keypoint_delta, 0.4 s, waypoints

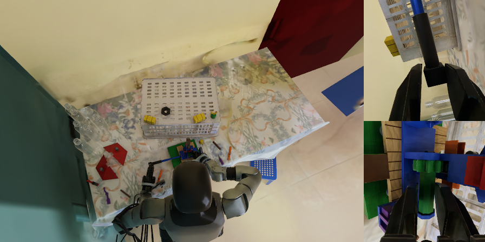R 65 1080 323, -42 71 56, -20 -67 71, 15. L -154 1084 264, 10 4 99, -29 96 -1, 23. Camera 1163, 0 90 43, 100 0 0

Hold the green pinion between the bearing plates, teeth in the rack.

R500499499494490510499510489 L511505493510481500496525500
